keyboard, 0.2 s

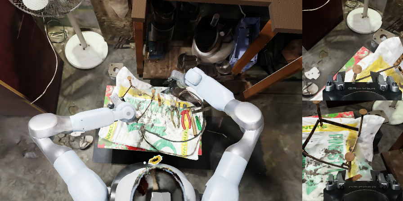R 86 1249 526, -49 86 16, 26 -3 97, 57. L -207 1225 428, -34 82 47, 81 0 59, 58. Camera 1432, 1 94 33, 100 -1 0

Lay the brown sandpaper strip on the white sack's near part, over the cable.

R> d19 f3 s7 i1 e8 j1 L> f1 x1
